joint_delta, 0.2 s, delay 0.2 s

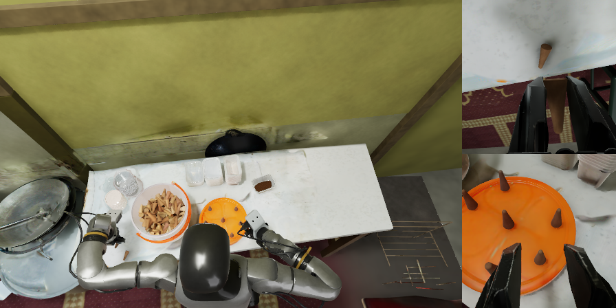R joints 17 -75 9 -53 62 24 -9, 206 -107 128, 62 50 -61, 62 -78 -1, 31. L joints -77 113 -87 -2 -71 74 -34, 140 366 121, -2 0 -100, -5 -100 1, 15. Camera -88 -49 1114, 52 -1 -86, -1 -100 0

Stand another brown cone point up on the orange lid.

R500500500500500500500501 L559596759426816610116498
